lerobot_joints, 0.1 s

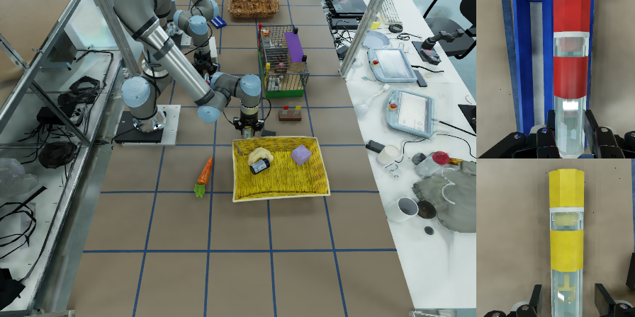R joints 67 -75 126 -143 -90 -108, 474 -430 28, 0 0 -100, 100 -9 0, 54. L joints -136 -108 -120 -41 91 47, 254 -72 41, 1 0 -100, -100 5 -1, 30. Camera 428 -1120 979, 0 50 -87, 100 0 0
{"right_j1.pos": 66.7, "right_j2.pos": -74.6, "right_j3.pos": 125.7, "right_j4.pos": -142.7, "right_j5.pos": -90.1, "right_j6.pos": -108.3, "right_grip.pos": 62, "left_j1.pos": -136.2, "left_j2.pos": -108.5, "left_j3.pos": -120.3, "left_j4.pos": -40.6, "left_j5.pos": 90.9, "left_j6.pos": 46.7, "left_grip.pos": 34}

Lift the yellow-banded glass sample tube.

{"right_j1.pos": 66.8, "right_j2.pos": -74.1, "right_j3.pos": 125.6, "right_j4.pos": -142.5, "right_j5.pos": -90.2, "right_j6.pos": -107.6, "right_grip.pos": 16, "left_j1.pos": -136.3, "left_j2.pos": -109.0, "left_j3.pos": -120.5, "left_j4.pos": -40.0, "left_j5.pos": 90.9, "left_j6.pos": 46.8, "left_grip.pos": 5}
